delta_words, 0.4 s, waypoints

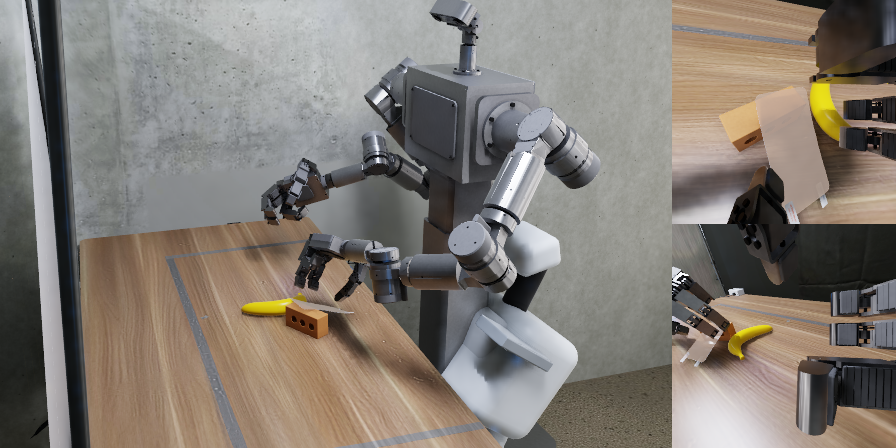R -145 694 2026, -30 27 -92, 59 -70 -40, 45, tips -59 -64 138, -69 -116 136, -46 -135 135, -6 -90 64. L -31 795 1720, -17 95 -26, -78 4 63, 77, tips -58 69 138, -73 154 129, -52 182 130, -11 105 32. Camera 875, 0 34 94, 100 0 0

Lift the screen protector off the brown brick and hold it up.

R left 1 up 2 tipaway 0 open 2t500499500i500500500m500501500r500500500 L right 5 down 1 near 2 cw 1 open 3t500501499i500499500m500499500r500500500
